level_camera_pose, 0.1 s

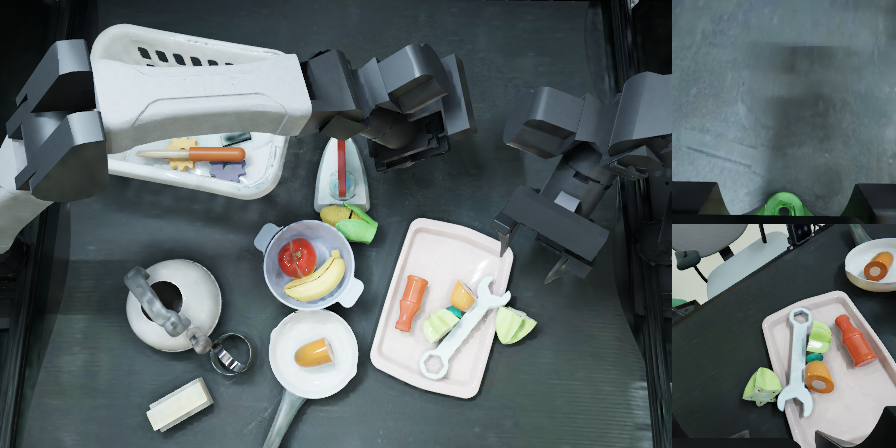R 236 640 91, -32 66 -68, -80 21 57, 58. L 89 703 261, 57 82 8, 14 1 -99, 31. Camera 718, -1 98 21, 100 1 0
R559660273468566432420521557058 L522676315557582508514501401031

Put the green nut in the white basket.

L522671315557582509515501401002
